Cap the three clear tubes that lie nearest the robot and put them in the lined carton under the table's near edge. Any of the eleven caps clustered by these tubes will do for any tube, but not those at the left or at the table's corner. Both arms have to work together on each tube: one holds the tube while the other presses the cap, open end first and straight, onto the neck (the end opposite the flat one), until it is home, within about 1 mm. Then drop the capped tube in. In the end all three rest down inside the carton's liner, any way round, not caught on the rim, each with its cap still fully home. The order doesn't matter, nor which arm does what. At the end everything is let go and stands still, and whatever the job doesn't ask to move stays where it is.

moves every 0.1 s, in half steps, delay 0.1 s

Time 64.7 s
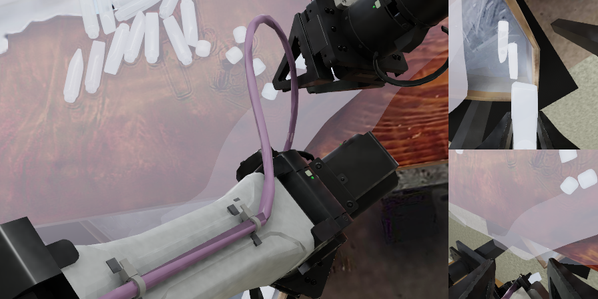C571 R518642314443581485579559519040 L515670273504600496593495464016

L479510504506498511490
L477510501506500511490
L481506502506500510523
L486506499503500507523
L492502500501500504519
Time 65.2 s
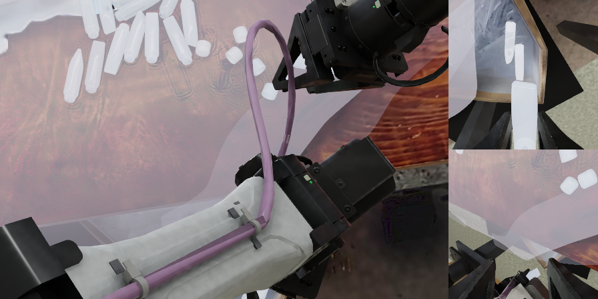C571 R518642314443581485579559519040 L513671273501600499593499464028

hold
hold
hold
L494478501
L489456502
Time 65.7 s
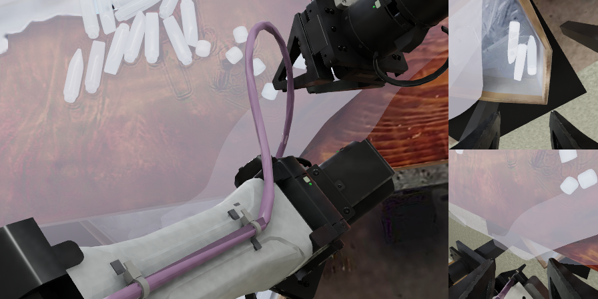C571 R518642314443581485579559519040 L512671273499600499593501464038

L485420505
L485388511503500495500
L485382513504500493500
L477396509
L475426501
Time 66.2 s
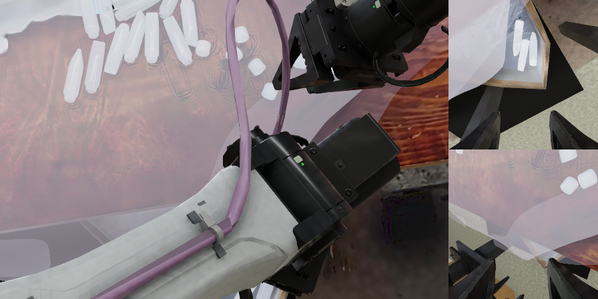C571 R518642314443581485579559518040 L510657274500600500594500465038

L478446499
L486464499
L493472503
L499478506
L502478509503502495500
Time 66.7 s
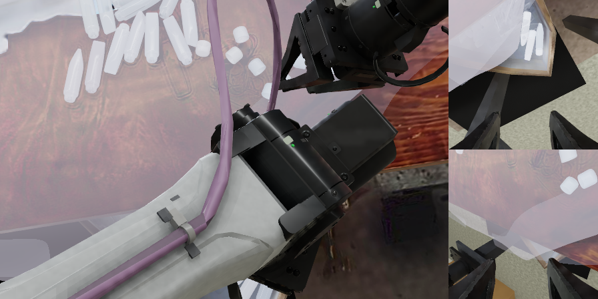C571 R518642314443581485579559518040 L507651273497600497594502465038

L504478509504502493500
L504480509504502493500
L503488505
L502496500
hold
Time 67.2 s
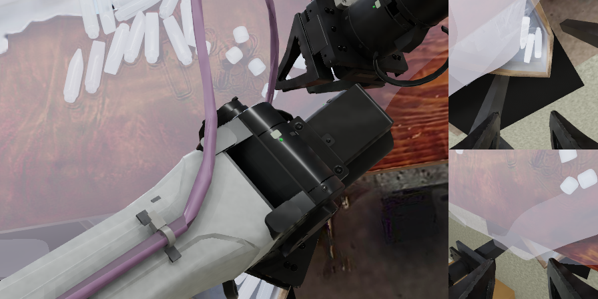C571 R518642314443581485579559518040 L507648274499600500593501464038

hold
hold
hold
hold
hold
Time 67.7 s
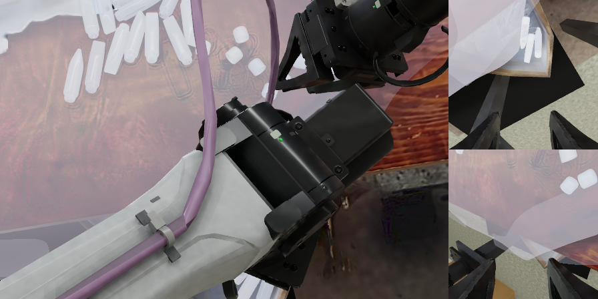C571 R518642314443581485579559518040 L507648274499600500593501463038

hold
hold
hold
hold
hold
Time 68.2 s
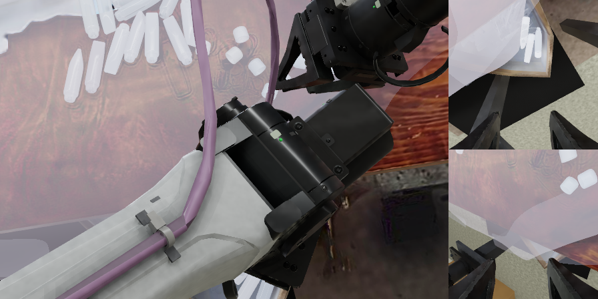C571 R518642314443581485579559518040 L507648274499600500593501463038

hold
hold
hold
hold
hold
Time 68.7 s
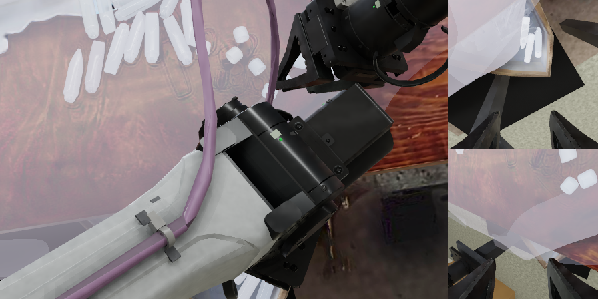C571 R518642314443581485579559518040 L507648274499600500593501463038

done
